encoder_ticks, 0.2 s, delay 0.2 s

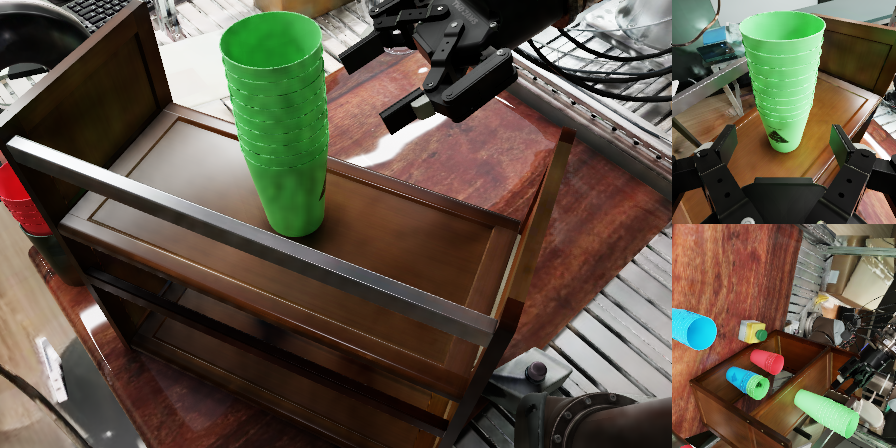R joints -45 -104 94 -33 -37 -133, 410 125 392, 28 86 -42, 93 -35 -11, 87. Camera 135 394 723, 45 -40 -80, -65 -76 1
1536,862,3118,1673,1623,533,87

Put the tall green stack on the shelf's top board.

1496,879,3079,1729,1595,487,87
